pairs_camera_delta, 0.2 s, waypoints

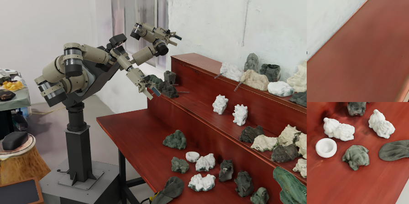R 13 -24 1584, 66 72 -19, -46 20 -87, 76. L 180 -416 2222, 88 45 -15, -43 61 -67, 76. Camera 861, 0 -94 -34

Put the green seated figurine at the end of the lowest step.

R: position x=+48 y=+47 z=+63 rotation rx=+3.0 ry=+1.7 rz=-1.7
